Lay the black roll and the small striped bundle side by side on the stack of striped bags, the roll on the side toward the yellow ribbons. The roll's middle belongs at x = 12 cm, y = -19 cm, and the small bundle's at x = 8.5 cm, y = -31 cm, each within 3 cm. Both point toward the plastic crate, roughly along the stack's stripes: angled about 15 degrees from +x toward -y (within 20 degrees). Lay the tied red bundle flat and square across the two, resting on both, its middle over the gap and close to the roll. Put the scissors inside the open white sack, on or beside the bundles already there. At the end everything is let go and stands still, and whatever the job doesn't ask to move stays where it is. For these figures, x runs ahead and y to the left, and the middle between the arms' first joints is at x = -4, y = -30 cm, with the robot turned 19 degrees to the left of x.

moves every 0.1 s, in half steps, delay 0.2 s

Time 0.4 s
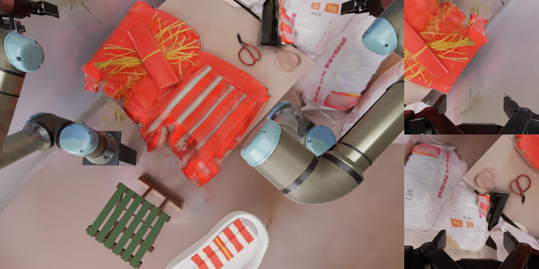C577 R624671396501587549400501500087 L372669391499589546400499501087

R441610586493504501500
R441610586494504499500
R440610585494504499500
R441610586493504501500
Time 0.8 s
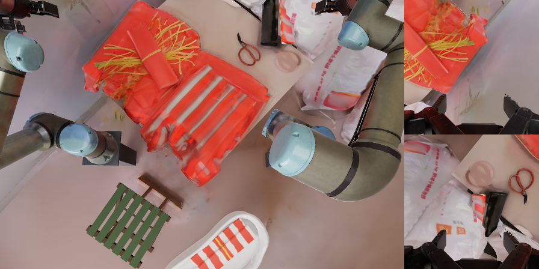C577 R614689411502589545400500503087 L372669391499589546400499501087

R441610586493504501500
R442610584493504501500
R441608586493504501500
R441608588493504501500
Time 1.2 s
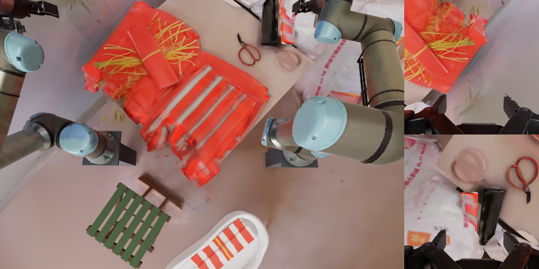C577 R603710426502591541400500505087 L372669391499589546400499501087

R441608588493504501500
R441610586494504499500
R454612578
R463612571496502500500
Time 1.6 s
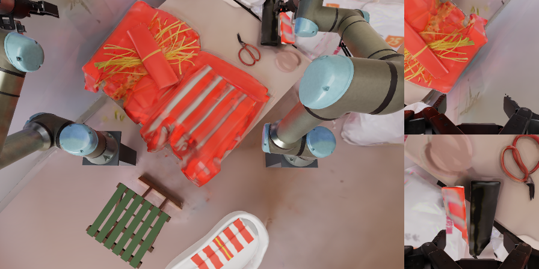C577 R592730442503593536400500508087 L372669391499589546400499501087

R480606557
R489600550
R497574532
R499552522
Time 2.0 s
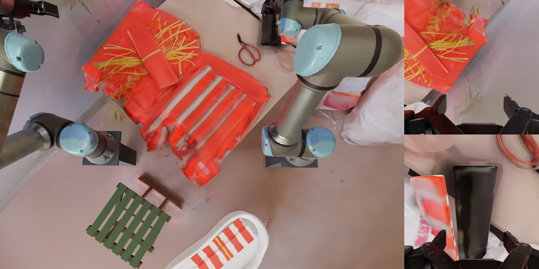C577 R586750454503594534400500509087 L372669391499589546400499501087

R501522509
R502510505
hold
hold
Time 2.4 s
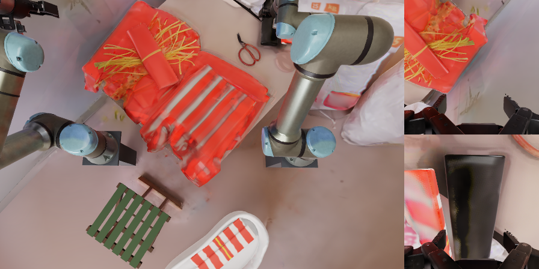C577 R586759457503594534400500509087 L372669391499589546400499501087

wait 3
R500514504
R501530507
R503546512
R504550515
R502546516
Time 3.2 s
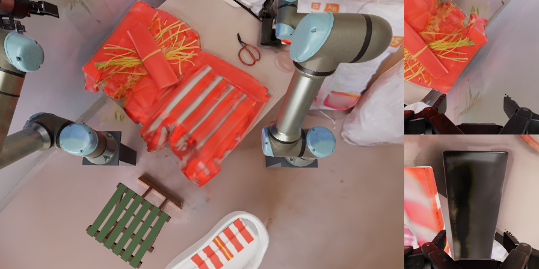C577 R586762459503594534400500509087 L372669391499589546400499501087

R501538513
R501524509500500500460
R500512504500500500460
R500504500500500500460
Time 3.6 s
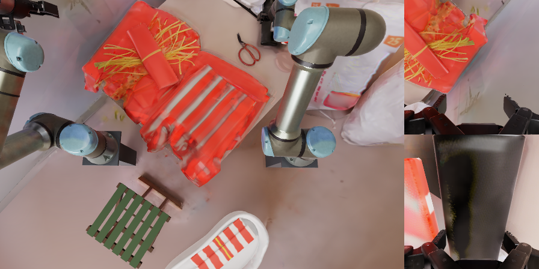C577 R587770461503594534400500509086 L372669391499589546400499501087

R500502500500500500460
R499502497500500500460
R499502497500500500460
R499492493496500500460
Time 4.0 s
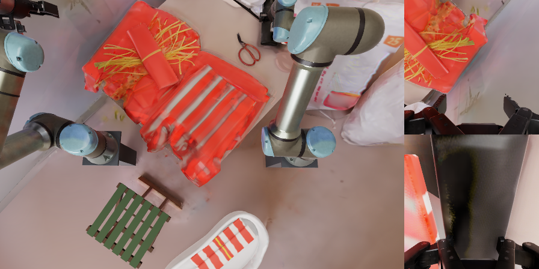C577 R587771462503594534400500509061 L372669391499589546400499501087

R498482488489500500490
R496474463489500500490
R495470446
R491470415
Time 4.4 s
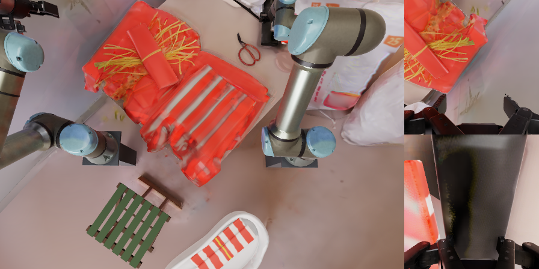C577 R587769460503595530400500509061 L372669391499589546400499501087

R490468402
R491470400
R491472409
R494480437
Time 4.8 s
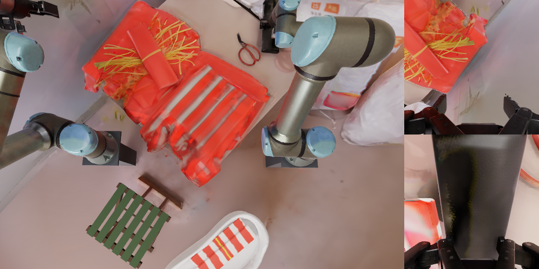C577 R585764445503596529400500509061 L372669391499589546400499501087

R495484456
R498492484
R499494493
R499496502
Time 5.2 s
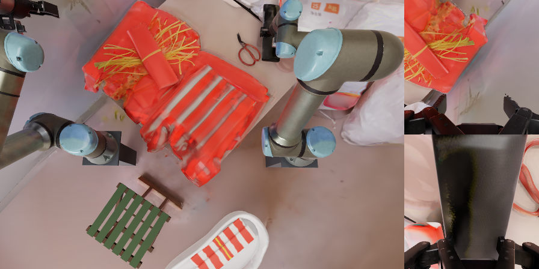C577 R584761433503596529400500509061 L372669391499589546400499501087

hold
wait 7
R492492492
R485482485
R463460465
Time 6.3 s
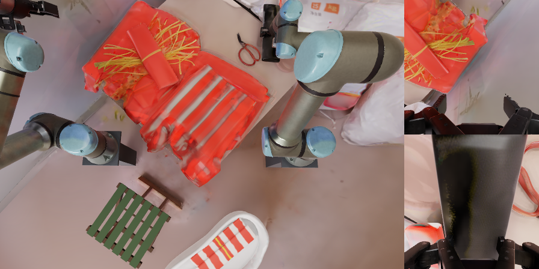C577 R584761433503595530400500509061 L372669391499589546400499501087

R450446450
R425436426499504502490
R413438415
R398456402500510500490
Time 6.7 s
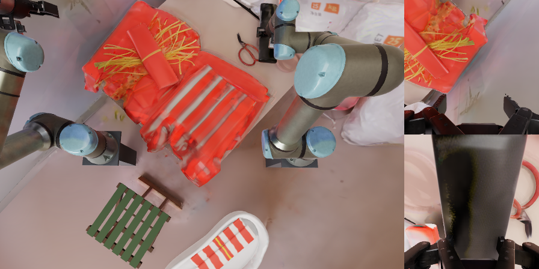C577 R577753426503595530400500509061 L372669391499589546400499501087

R397476399501514498490
R394496396501518498490
R394500396501516498490
R393502395501516498490
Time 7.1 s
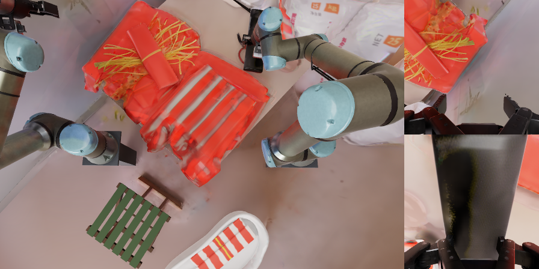C577 R559745409505595530401500516061 L372669391499589546400499501087

R393502395503518499490
R394502398503518499490
R394502398503518499490
R394502398501518498490
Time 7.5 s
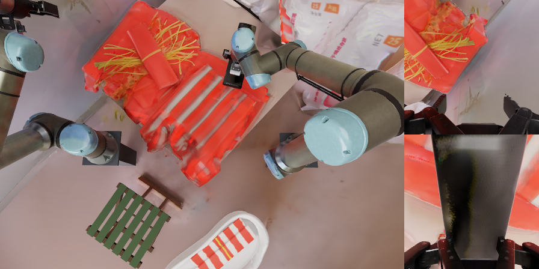C577 R539745390509595531404501527061 L372669391499589546400499501087

R394504396501518498490
R394502398501518498490
R394504398501518498490
R394502398503518499490
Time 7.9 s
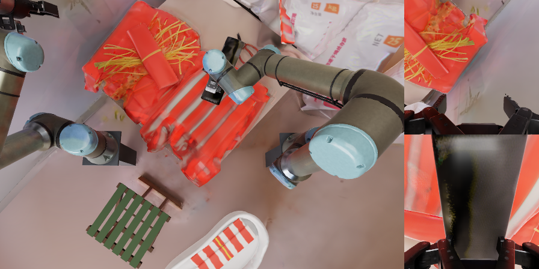C577 R519745371513594531407501538061 L372669391499589546400499501087

R394504396503518499490
R395504399501518498490
R397504401501518498490
R414516417501514498490
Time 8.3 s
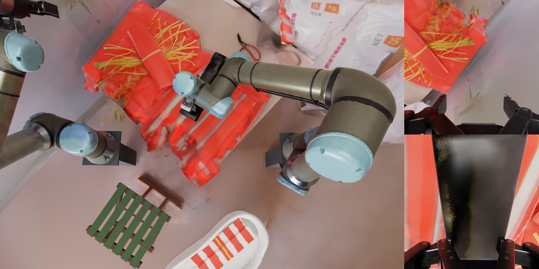C577 R499744353517594531413500548061 L372669391499589546400499501087

R431528431501510498490
R463544460501506498490
R480552476
R495550491
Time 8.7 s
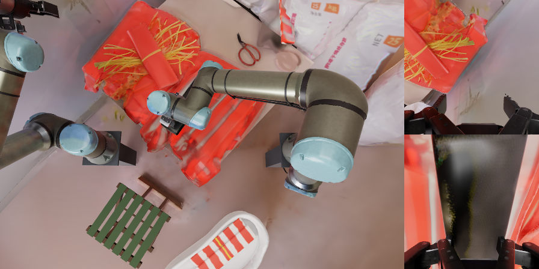C577 R484747338520593530417500556061 L372669391499589546400499501087

R500544496
R503528499498502499527
R503518499498502499527
R503508499498500499527
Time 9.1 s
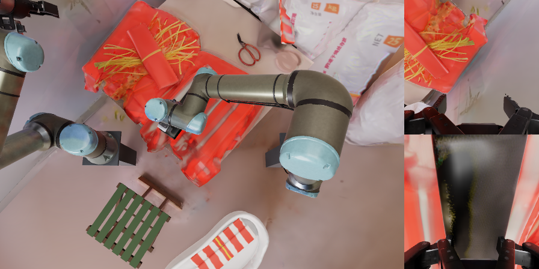C577 R482755336520593530417500556061 L372669391499589546400499501087

R502506501501500498519
R502506501501500498507
R503506499
R503504499
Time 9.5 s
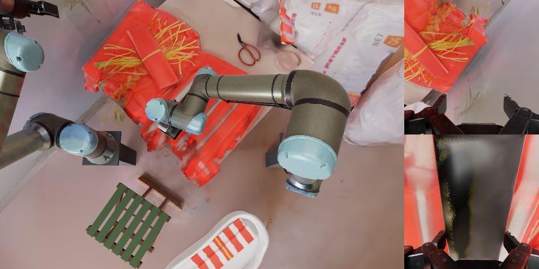C577 R482756336521593530418500557087 L372669391499589546400499501087

R503502499
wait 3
R498488495
R495474491
R489444485
R487422484
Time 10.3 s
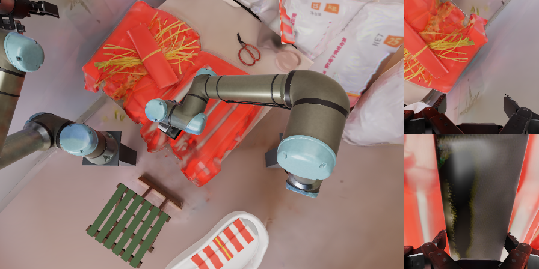C577 R482756336522593529418501557087 L372669391499589546400499501087

R511430500501496503490
R536450522502492501490
R577476555503488499492
R597486574504486500500
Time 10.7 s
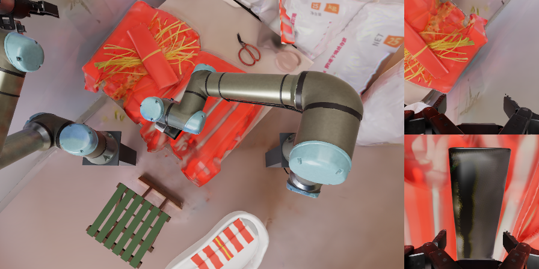C577 R482745334521593530417501556082 L372669391499589546400499501087

R616496589504486500500
R618494590504484500500
R622494591504484500500
R622494591504484500500
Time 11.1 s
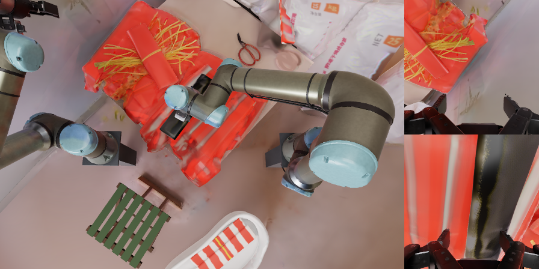C577 R501743348519592534412500548078 L372669391499589546400499501087

R621496593504484500500
R621496593504484500500
R622496591504484500500
R620494591504484500500
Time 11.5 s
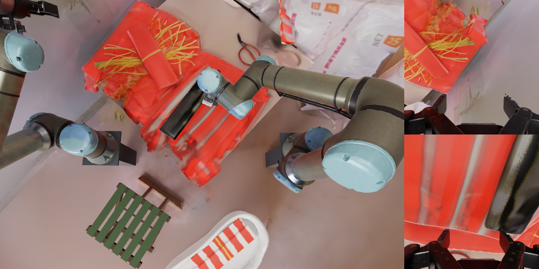C577 R523743365516591538408500539078 L372669391499589546400499501087

R620494591504484500500
R622494591504484500500
R622496591504484500500
R622496591504484500500
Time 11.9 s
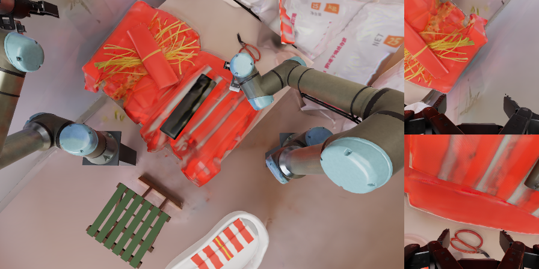C577 R546742381512590541404500529078 L372669391499589546400499501087

R622496591504484500500
R622496591505484498500
R624496592505484498500
R622498591504484500500
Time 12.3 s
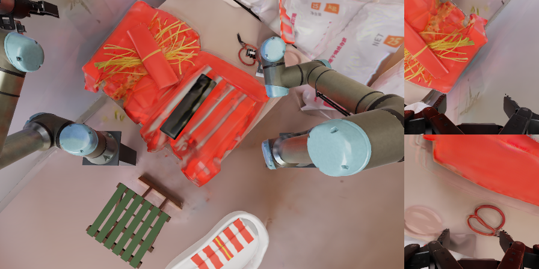C577 R568742398508589545402499519078 L372669391499589546400499501087

R624496592504484500500
R621494593504484500500
R610512593505486498500
R598530592504488500500
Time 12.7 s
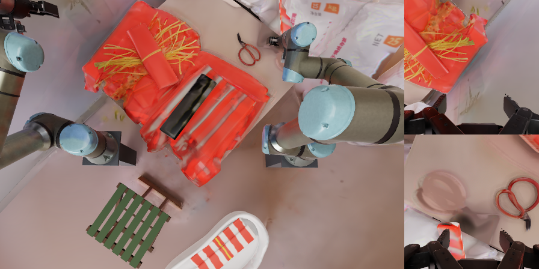C577 R591742415504588547400499509078 L372669391499589546400499501087

R563558581504492500500
R538572573
R512564549
R507544534
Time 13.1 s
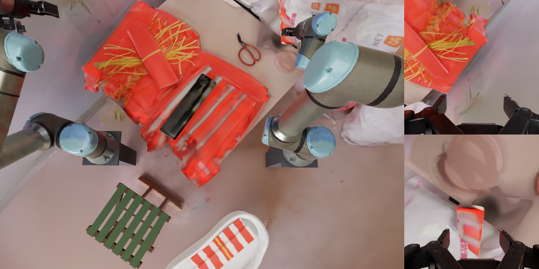C577 R607749431501587550400500502078 L372669391499589546400499501087

R501516513
R501506507
R499496502
R501496503
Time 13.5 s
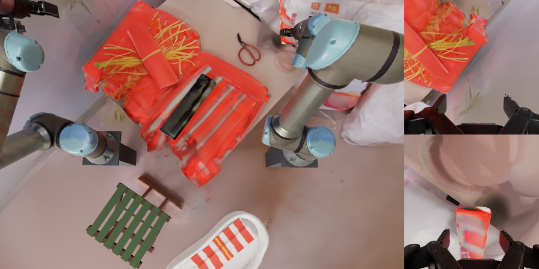C577 R608757436500587550400500502078 L372669391499589546400499501087

R501496503
R501496503
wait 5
R500510504
R501518507500498500500
R503538512
R504548517
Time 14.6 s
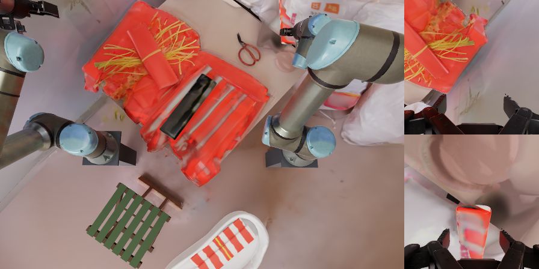C577 R608757437501586550400500502078 L372669391499589546400499501087

R505550519
R502544520
R499534517
R498528514
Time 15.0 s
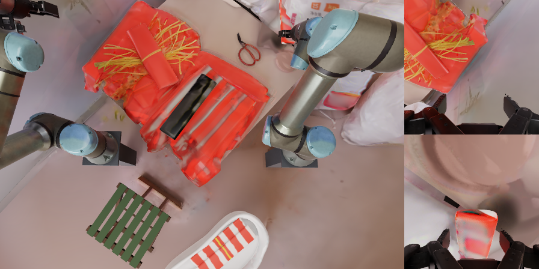C577 R609764440500586550400500501078 L372669391499589546400499501087

R498518506498498499460
R498512504498498499460
R498506499500498500460
R498506499500500500460
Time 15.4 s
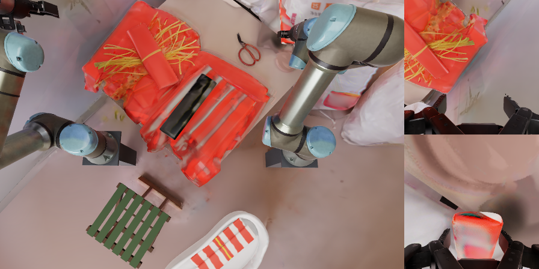C577 R609768442500587550400500500068 L372669391499589546400499501087

R499504497500500500460
R499506497497500501463
R499504497497500501463
R499504497497500501463
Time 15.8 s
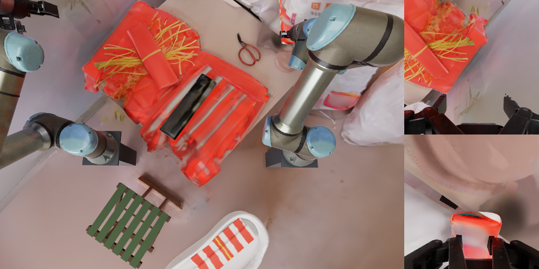C577 R609768443500586551400500500037 L372669391499589546400499501087

R498500484
R500498470
R500494439
R501492418
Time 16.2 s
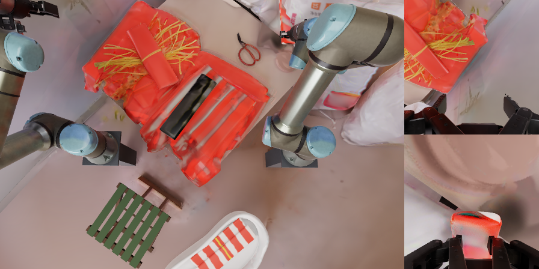C577 R609769441500587550400500500037 L372669391499589546400499501087

R497490401
R497490396
R482484394
R469478395
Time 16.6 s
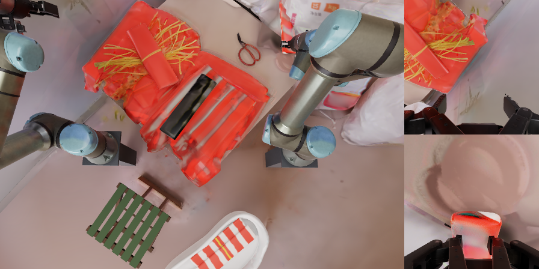C577 R608768426500587549400500500037 L372669391499589546400499501087

R451470405
R443468410
R451474436
R467482455
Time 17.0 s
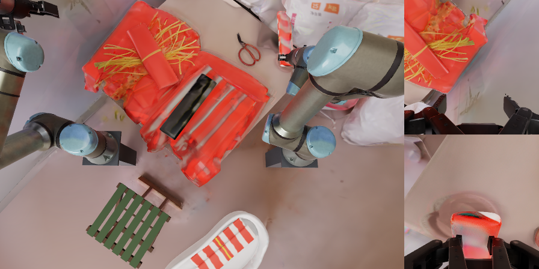C577 R602764407500587549400500500037 L372669391499589546400499501087

R487492484
R494496493
hold
hold
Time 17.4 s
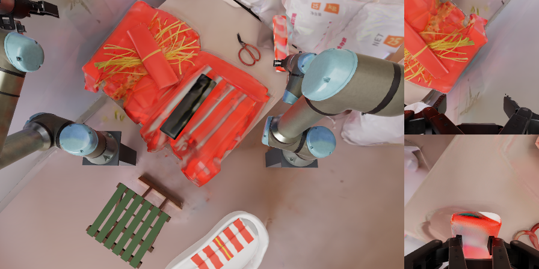C577 R596761400500587549400500500037 L372669391499589546400499501087

hold
R492490492
R487482486
R467460466
R451444453
R428432430503504499490
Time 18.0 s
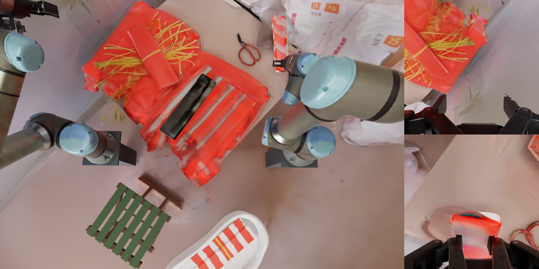C577 R595759398500587549400500500037 L372669391499589546400499501087

R415434418503506499490
R404454404502512501490
R398470402500514500490
R395488399500518500490
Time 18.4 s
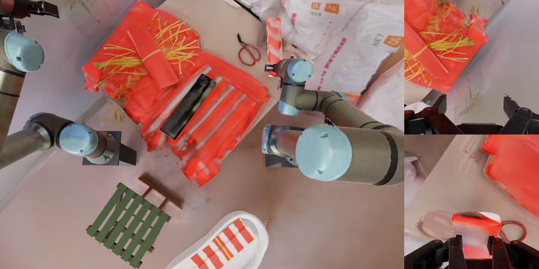C577 R582747385502587550400500503037 L372669391499589546400499501087

R395494399501518498490
R395498399502520501490
R397500399502520501490
R395500399502520501490
